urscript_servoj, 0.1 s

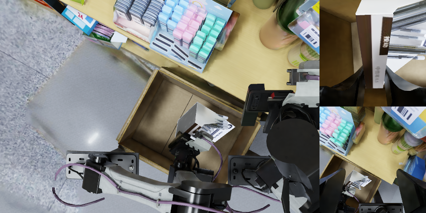R joints 40 48 74 -66 33 23, 194 -172 314, 84 0 -54, 1 -100 2, 87. L joints -98 154 41 27 -49 -58, 77 2 -215, 74 -15 -65, -47 -82 -34, 29. Camera 144 -12 872, 3 9 -100, 2 -100 -9
servoj([0.6992, 0.8357, 1.2857, -1.1564, 0.5739, 0.4013]) # right
rq_move(0) # right
servoj([-1.7157, 2.6854, 0.7212, 0.4668, -0.8570, -1.0098]) # left
rq_move(169) # left

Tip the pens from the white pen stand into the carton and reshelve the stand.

servoj([-1.7040, 2.7298, 0.7604, 0.3438, -0.8971, -0.7959]) # left
rq_move(188) # left
